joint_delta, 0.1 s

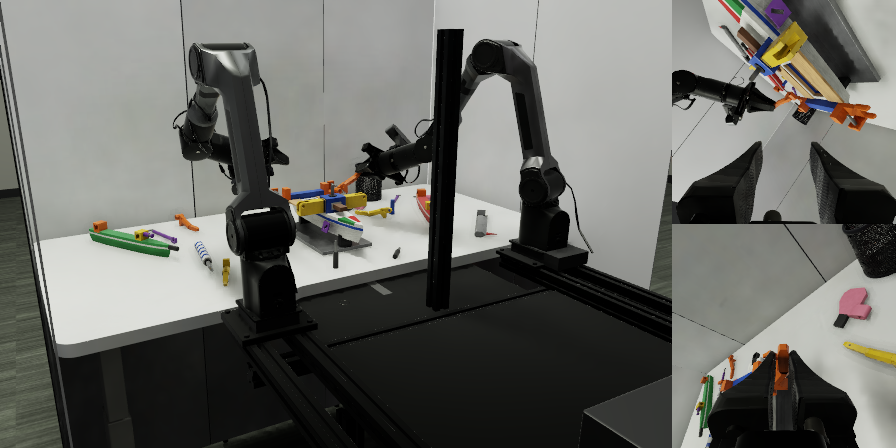R joints 20 108 -42 3 -40 45, 441 -151 141, 88 30 -36, -3 -72 -69, 10. L joints 2 109 -64 -84 65 -89, 391 107 190, 25 -90 -36, 71 42 -57, 41. Camera -816 626 453, 84 -46 -29, -49 -87 -1

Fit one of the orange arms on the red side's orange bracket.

R498498499497489497490 L500500500500500500501
